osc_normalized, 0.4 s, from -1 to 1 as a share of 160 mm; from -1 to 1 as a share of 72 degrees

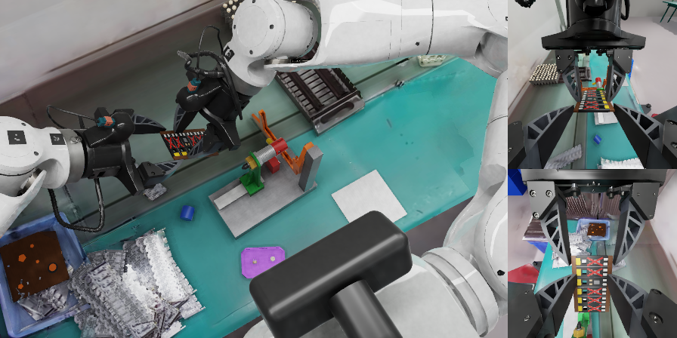R 389 14 305, 0 64 -77, 100 1 0, 42. L 390 52 319, 0 -77 -64, -100 0 0, 71. Camera 37 84 1071, 31 -17 -93, -48 -88 0

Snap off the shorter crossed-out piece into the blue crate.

[0.000, 0.000, 0.000, 0.000, 0.000, 0.000, 0.33, -0.001, -0.043, -0.032, 0.000, 0.000, 0.000, -0.54]
